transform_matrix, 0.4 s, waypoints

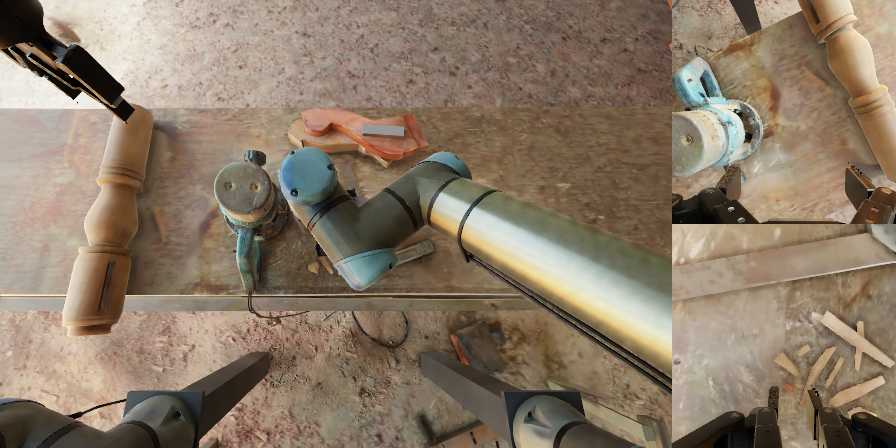R 418 69 40, 0 0 -100, -99 -15 0, 25. L 529 363 348, -1 0 -100, 42 91 0, 84. Camera 258 32 669, 28 0 -96, 0 -100 0
right matrix: 0.152 -0.988 0.001 0.418 -0.988 -0.152 -0.003 0.069 0.003 0.000 -1.000 0.040; gripper: 0.025
left matrix: -0.908 0.419 -0.008 0.529 0.419 0.908 0.001 0.363 0.008 -0.002 -1.000 0.348; gripper: 0.084

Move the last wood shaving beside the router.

right matrix: 0.151 -0.989 0.003 0.407 -0.989 -0.151 -0.001 0.021 0.001 -0.002 -1.000 0.131; gripper: 0.054
